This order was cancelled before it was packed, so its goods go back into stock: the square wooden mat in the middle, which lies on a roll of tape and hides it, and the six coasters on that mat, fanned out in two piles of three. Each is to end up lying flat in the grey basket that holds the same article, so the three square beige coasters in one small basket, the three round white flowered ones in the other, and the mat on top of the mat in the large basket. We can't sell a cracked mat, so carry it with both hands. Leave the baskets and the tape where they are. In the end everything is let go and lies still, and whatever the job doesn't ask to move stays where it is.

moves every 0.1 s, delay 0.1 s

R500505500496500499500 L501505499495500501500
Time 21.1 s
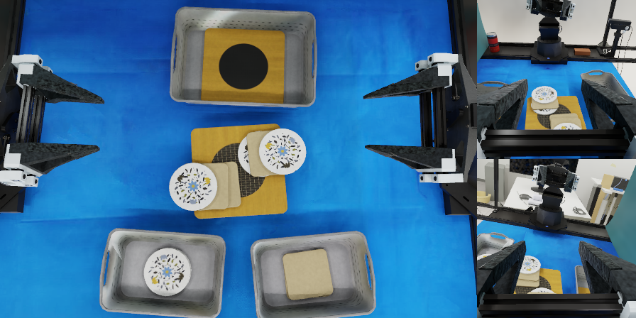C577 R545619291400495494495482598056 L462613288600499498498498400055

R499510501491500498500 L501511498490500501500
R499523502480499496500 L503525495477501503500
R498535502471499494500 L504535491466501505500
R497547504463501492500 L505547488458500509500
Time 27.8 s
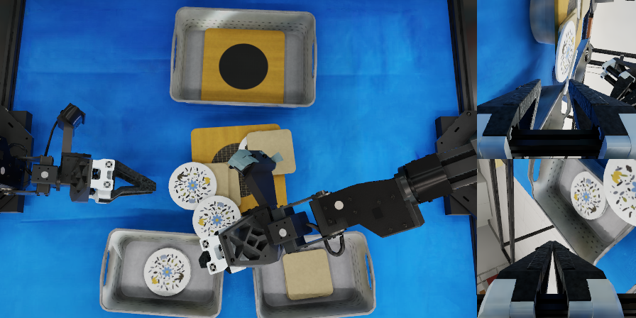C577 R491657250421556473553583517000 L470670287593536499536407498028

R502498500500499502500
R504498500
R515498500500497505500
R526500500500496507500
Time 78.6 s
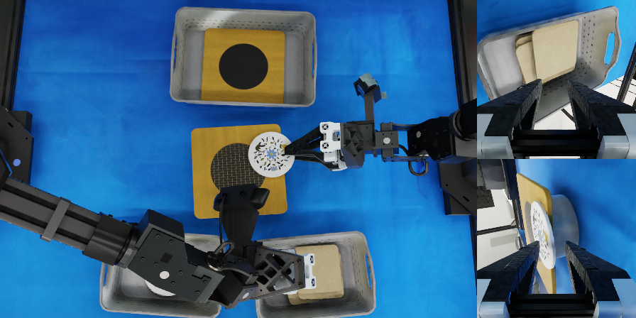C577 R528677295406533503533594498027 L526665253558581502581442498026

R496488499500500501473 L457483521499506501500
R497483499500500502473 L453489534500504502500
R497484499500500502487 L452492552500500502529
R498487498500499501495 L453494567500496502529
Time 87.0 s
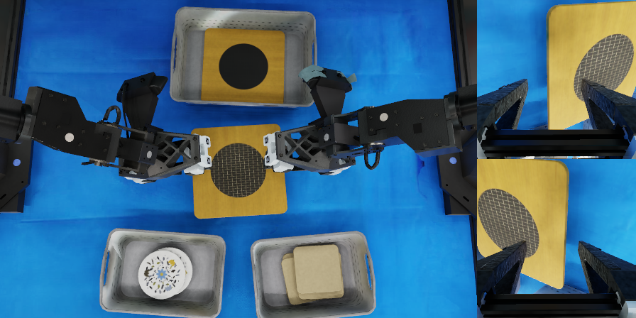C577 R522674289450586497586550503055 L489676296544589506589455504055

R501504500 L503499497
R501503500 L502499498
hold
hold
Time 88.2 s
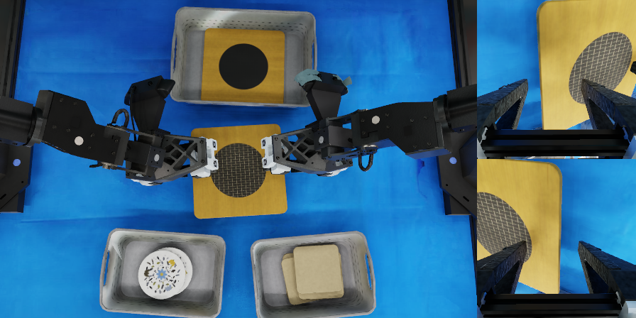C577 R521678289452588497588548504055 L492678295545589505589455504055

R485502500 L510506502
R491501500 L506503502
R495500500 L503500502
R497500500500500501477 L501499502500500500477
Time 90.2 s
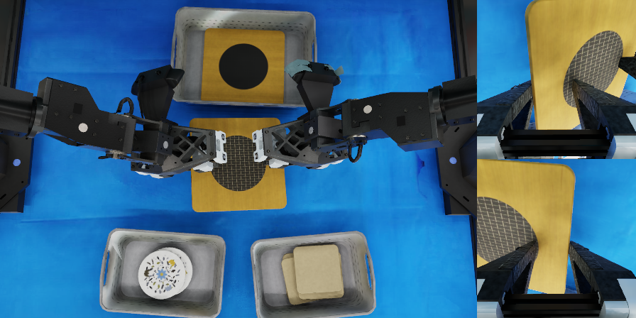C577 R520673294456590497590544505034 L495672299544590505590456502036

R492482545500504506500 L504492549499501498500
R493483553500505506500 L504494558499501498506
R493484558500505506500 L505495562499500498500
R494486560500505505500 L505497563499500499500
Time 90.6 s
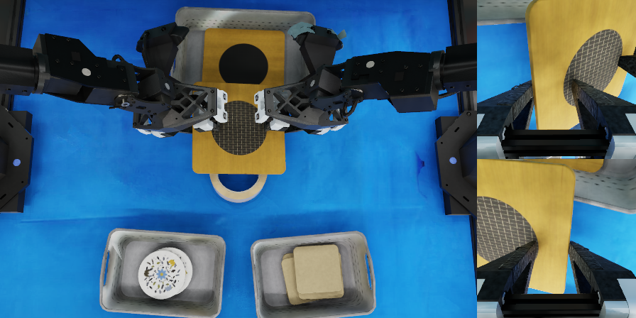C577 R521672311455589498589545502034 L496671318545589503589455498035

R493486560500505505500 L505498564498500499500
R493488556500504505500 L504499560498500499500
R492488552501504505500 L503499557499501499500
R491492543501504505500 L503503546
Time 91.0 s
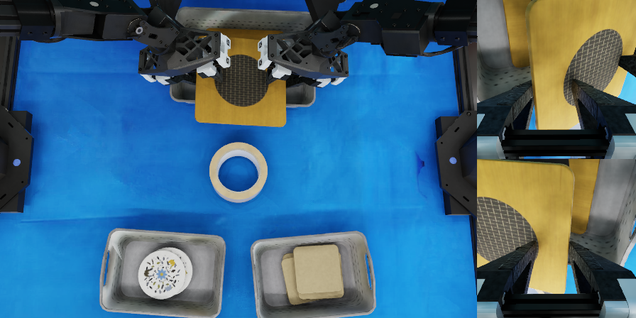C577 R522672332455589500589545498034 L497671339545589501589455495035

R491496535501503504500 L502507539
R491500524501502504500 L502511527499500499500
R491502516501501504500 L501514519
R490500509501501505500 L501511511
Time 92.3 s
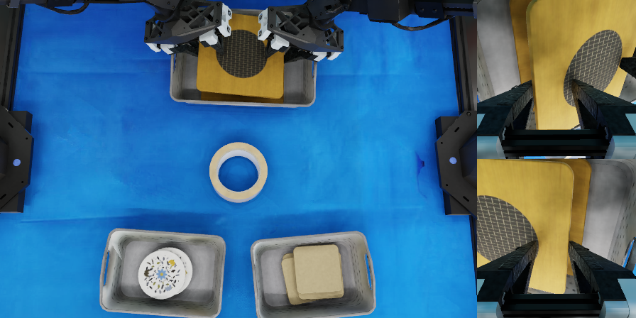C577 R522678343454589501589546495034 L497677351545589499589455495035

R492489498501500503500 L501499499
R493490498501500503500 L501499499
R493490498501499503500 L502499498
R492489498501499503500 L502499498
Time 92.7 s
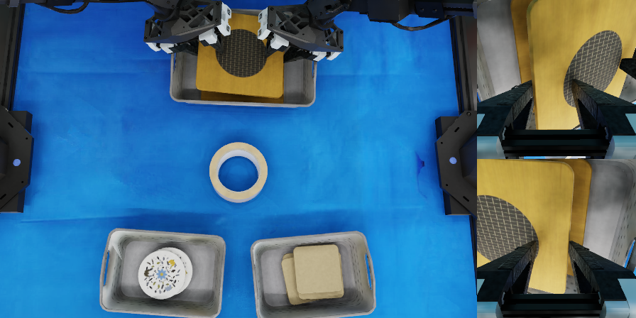C577 R522678343454589501588546494035 L497677351545589500589455495035

R493490498501499503500 L501499498
R493490498501499503500 L502499498
R493490498501499503500 L502499498
R493490498501499503500 L502499498
R493490498501499503500 L502499498
R493490498501500503500 L502499497
R493490498501500503500 L502499497
R492490498501499503500 L502499497
R493491498502499503500 L502499497
R493490498502499503500 L502499497
R493491498 L502499497500500499514
R493491498 L503498498
R494493498501499501504 L503500497500500500496
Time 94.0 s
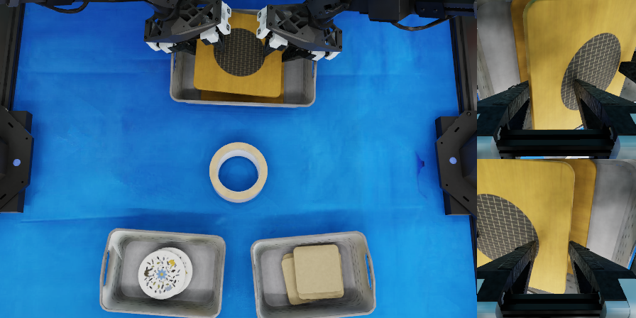C577 R520676342451587501587549495034 L497677351546589500589454496048

R498500501500500498505 L502501496500501501490
R498503501500500497507 L503503496500501501493
R497506499500500496500 L502506495500501502494
R497509498499500495505 L503507495
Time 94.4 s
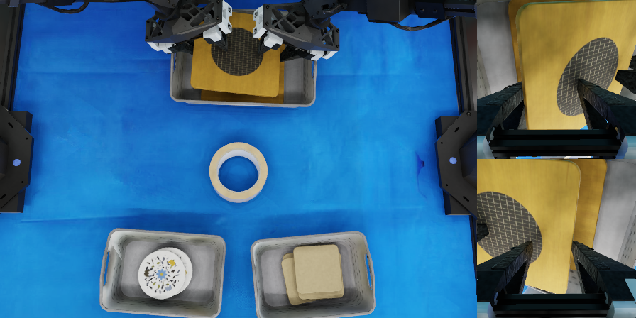C577 R519676342453588502588547495044 L498677351546589501589454497047

R497510499499500495500 L503510495500502503500
R497511498499499494500 L502510495500502503509
R496511499500499494500 L502510494500502503500
R496509498500499495500 L502510494500502503500
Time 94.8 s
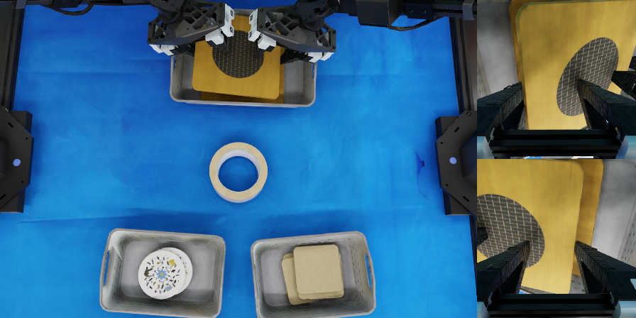C577 R519679342459591501591541494048 L498680351544590501590456496047

R497508498500499496500 L503508494
R497506498 L502507493
R498505498 L502506493500501502500
R499504499500500498500 L499506494500501504500
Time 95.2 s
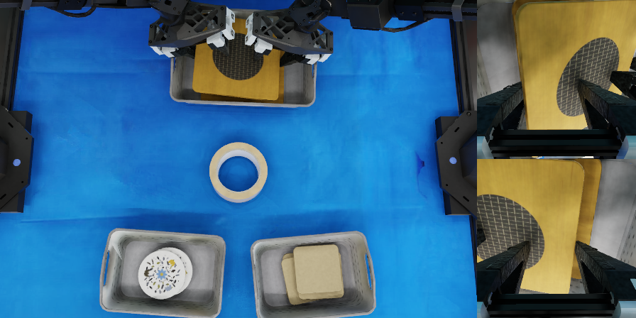C577 R519680342462592501592538495048 L498681351543590501590457497047

R500505498500500497500 L498507494500502506500
R502506499500500496500 L495509495500502508500
R504508500500499495500 L492511496500502510500
R512513501499500493500 L492506498500502509500
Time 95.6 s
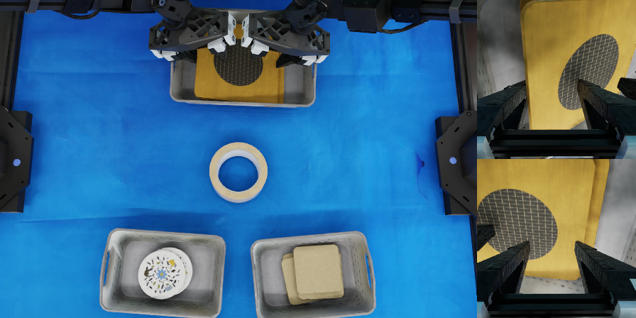C577 R517679340462593502593538496047 L497684349535594500594465496046

R516516503498501492500 L491505502500501509514
R516516503498501492500 L492504502501501507500
R514515503499501493500 L493504502501501506496
R513513504499501494508 L495501502501500503504
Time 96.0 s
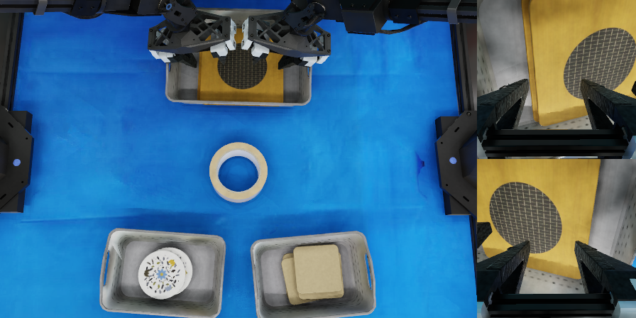C577 R518680340466594501594534496047 L495686349528596501596472495051

R512511503499501495508 L495500502
R512510503499501495505 L496497502500501501505
R513508503499501496500 L494496502
R513502503499501496500 L494490502
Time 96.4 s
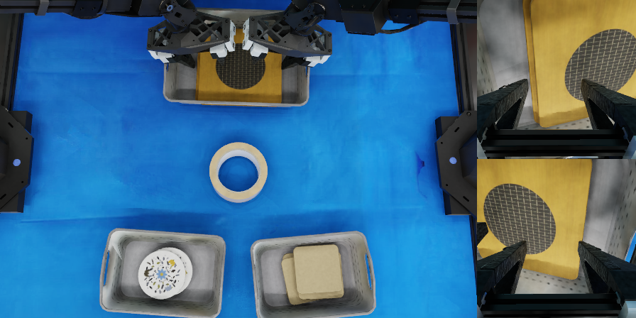C577 R519680340467594501594533496055 L494687349526596500596474495054

R514497503499501496500 L495484503
R516483503499501497500 L492469503
R518471504499501498500 L490455504
R529460505499502501500 L479443506501499496500
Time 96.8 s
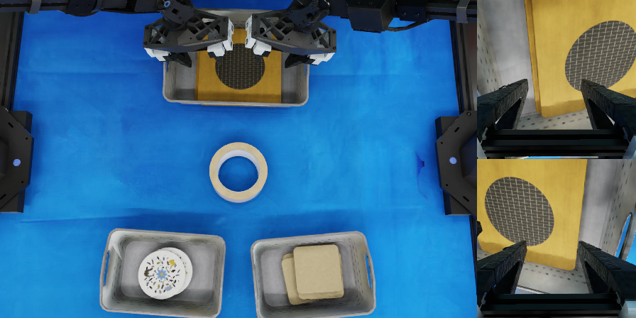C577 R521674339467594500594533497055 L493680347525597499597475494054

R539454506500502503500 L468438508501498493500
R554463506500502506500 L454446509501498489500
R563475503499502508500 L444458507500498487500
R558491502498503507500 L449475506499498488500
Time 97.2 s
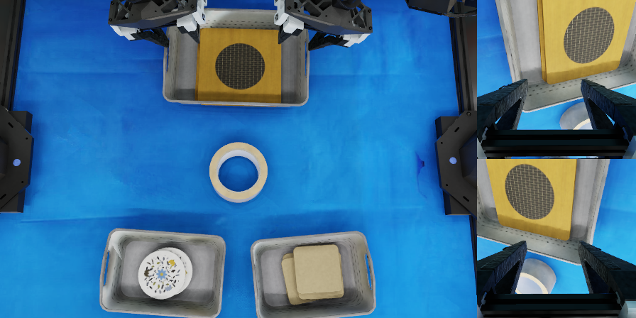C577 R534655339456590502590544499055 L480661349537593500593463493054

R548502501497503506500 L458488504499498490500
R532511500497502502500 L474497502499498494500
R521514500497503499500 L485499500499499497500
R514515500497502497500 L492500500
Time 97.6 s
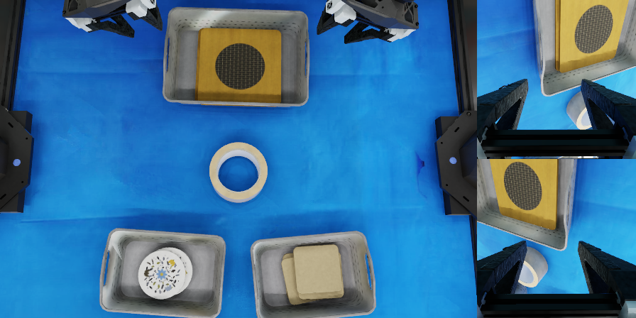C577 R544652339448585503585552498055 L470657350546589500589454495054

R511515501497501497500 L494500500
R510516501497501496500 L495501502
R510515502497502496500 L495501501
R510515502497502496500 L495501501
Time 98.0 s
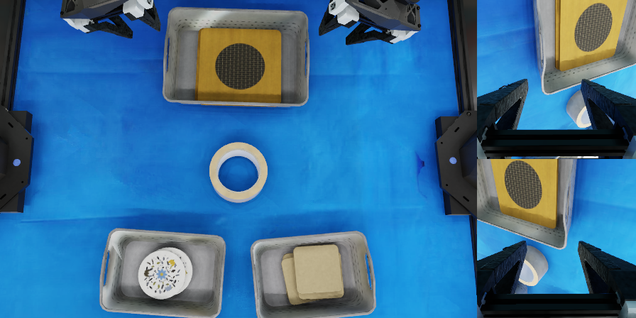C577 R544653339448585503585552498055 L470657350546589499588454495054

R508513502497501496500 L495501501
R505509501498501497500 L496501501
R503505500 L497501501
R501502500
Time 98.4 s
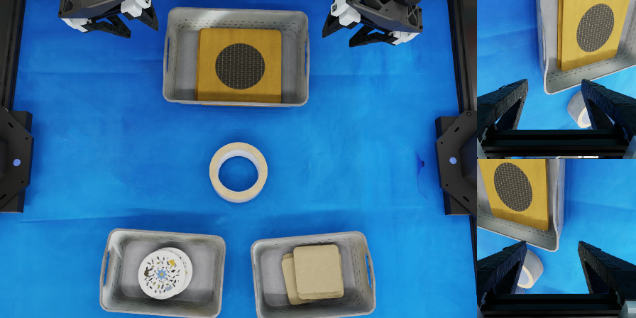C577 R546655339450587502587550496055 L469657350546589499589454495054

hold
hold
hold
hold
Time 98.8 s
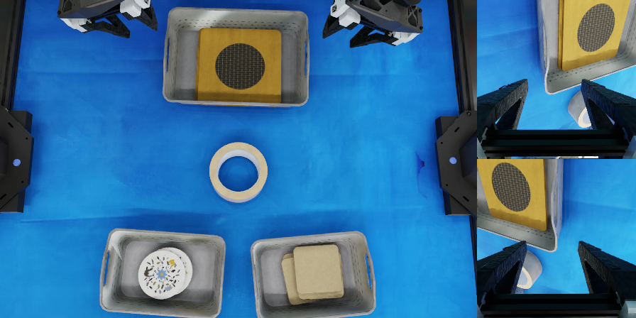C577 R546656339451587501587549495055 L469657350546589499589454495054

hold
hold
hold
hold
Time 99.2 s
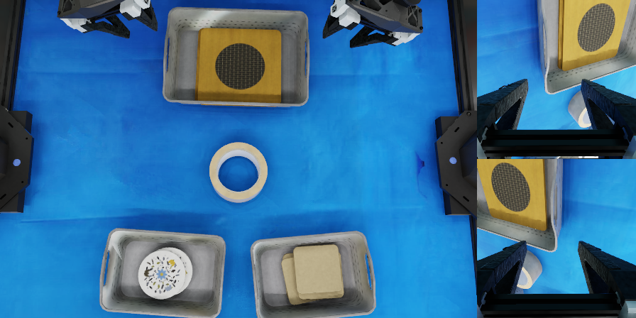C577 R546656339451587502587549495055 L469657350546589499589454495054

hold
hold
hold
hold
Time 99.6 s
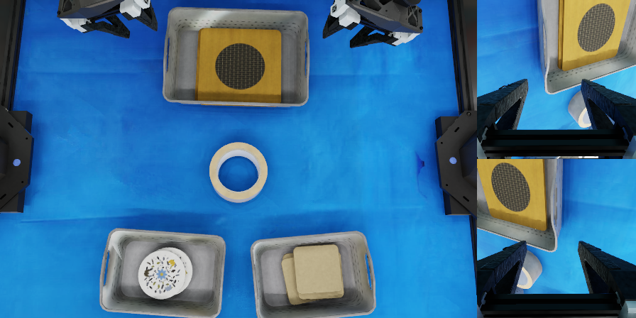C577 R546656339451587502587549495055 L469657350546589499589454495054

hold
hold
hold
hold
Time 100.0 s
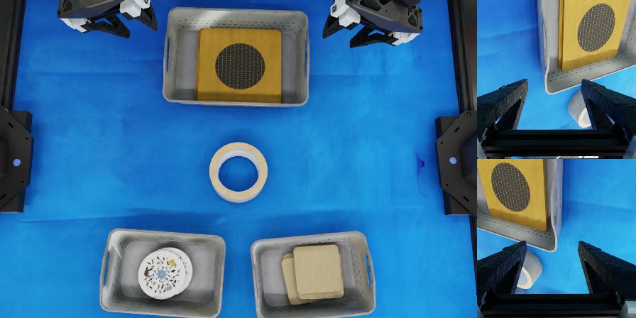C577 R546656339451587502587549495055 L469657350546589499589454495054

done
